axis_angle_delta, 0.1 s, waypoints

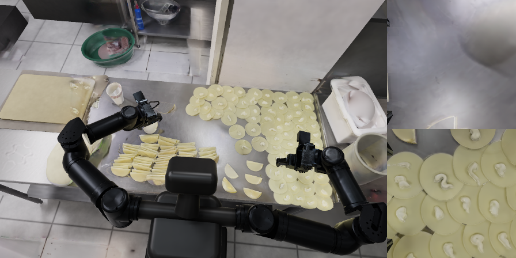R 282 -451 80, 10 -2 -99, -19 -98 0, 97. L 486 251 13, 16 10 -98, 55 -83 0, 98. Camera -118 -15 1148, 47 2 -88, 8 -100 2

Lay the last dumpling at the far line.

right position: 0.0 0.0 0.0; rotation: -0.86 0.43 -0.26 0.2; gripper: 9.9
left position: 0.0 0.0 -1.0; rotation: 0.01 0.18 0.98 0.5
